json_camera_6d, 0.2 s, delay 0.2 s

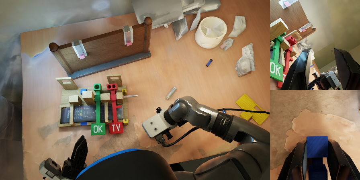R 53 142 668, -50 57 65, -52 -80 30, 22. L -140 138 543, 27 -96 4, 37 6 -93, 32. Camera 687, 0 -34 -94
{"right": {"position": [0.053, 0.142, 0.668], "rotation": [-0.690, 0.190, -0.698, -0.523, -0.798, 0.300], "gripper": 0.022}, "left": {"position": [-0.140, 0.138, 0.543], "rotation": [-0.889, -0.264, -0.373, 0.370, 0.062, -0.927], "gripper": 0.032}}

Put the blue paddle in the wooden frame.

{"right": {"position": [0.052, 0.126, 0.641], "rotation": [-0.688, 0.149, -0.710, -0.508, -0.798, 0.324], "gripper": 0.000}, "left": {"position": [-0.094, 0.137, 0.560], "rotation": [-0.889, -0.270, -0.369, 0.369, 0.053, -0.928], "gripper": 0.032}}
